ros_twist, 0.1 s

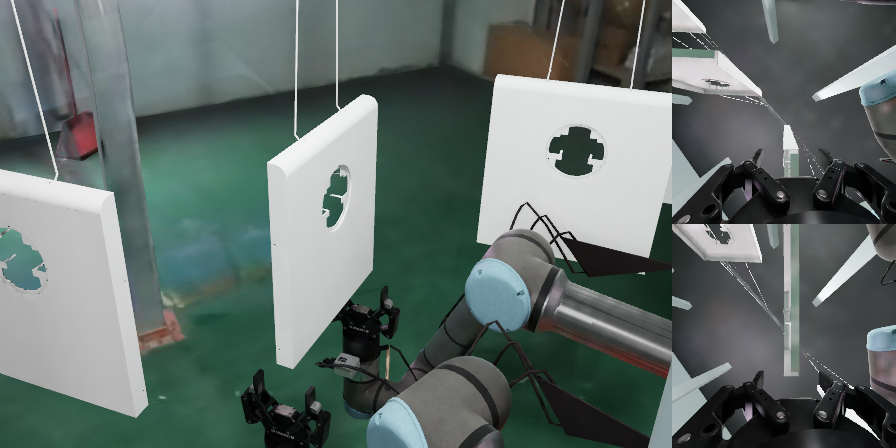R 703 -171 750, 0 1 100, -100 0 0, 88. L 703 139 749, 1 1 100, -100 0 1, 88. Camera 264 882 1495, 37 -80 -48, -90 -43 0

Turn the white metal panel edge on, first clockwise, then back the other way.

right_twist: {linear: {x: -0.004, y: 0.003, z: -0.001}, angular: {x: 0.00, y: 0.00, z: 0.00}}
right_gripper: {position: 0.088}
left_twist: {linear: {x: 0.000, y: 0.000, z: 0.000}, angular: {x: 0.00, y: 0.00, z: 0.00}}
left_gripper: {position: 0.088}
